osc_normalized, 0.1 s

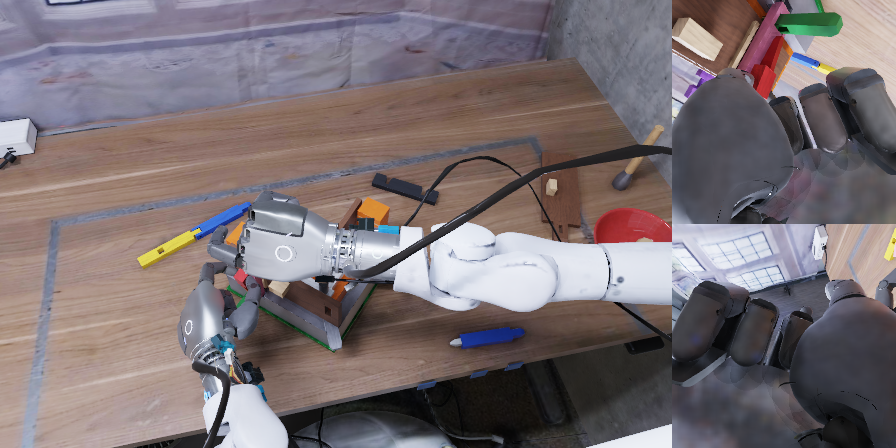R 454 131 294, 78 40 -48, 4 -80 -60, 25, tips -31 -140 247, -30 -176 249, -8 -135 151, 11 -139 143, 32 -146 135. L 475 143 144, 69 -51 -50, 60 80 1, 15, tips -19 155 237, -19 177 238, 0 141 147, 18 144 139, 35 150 128. Camera 48 86 883, 55 -12 -83, -21 -98 0

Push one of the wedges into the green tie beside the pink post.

[0.000, 0.000, 0.000, 0.000, 0.000, 0.000, 0.49, 0.000, 0.000, 0.000, 0.000, 0.000, 0.000, 0.000, 0.000, 0.000, 0.000, 0.000, 0.000, 0.000, 0.000, 0.000, 0.001, -0.001, -0.014, 0.000, 0.000, 0.000, 1.00, 0.000, 0.000, 0.000, 0.000, 0.000, 0.000, 0.000, 0.000, 0.000, 0.000, 0.000, 0.000, 0.000, 0.000, 0.000]
